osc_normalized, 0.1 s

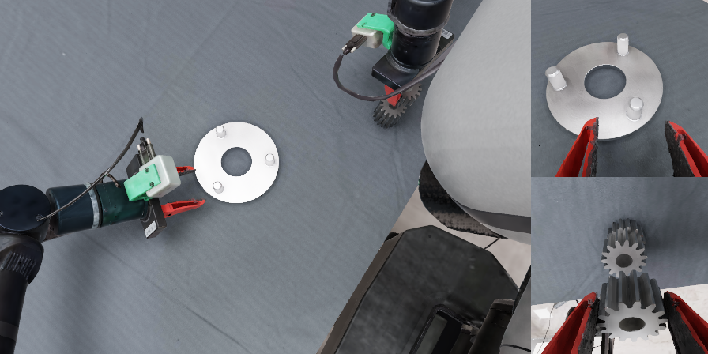R 186 -210 108, -20 4 -98, -19 -98 0, 42. L 380 74 55, -50 -67 -55, -80 60 -1, 44. Camera 200 150 708, 14 -22 -96, -84 -54 0

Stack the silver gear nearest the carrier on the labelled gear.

[0.000, 0.000, 0.000, 0.000, 0.000, 0.000, 1.00, 0.003, -0.001, 0.002, 0.000, 0.000, 0.000, 0.12]
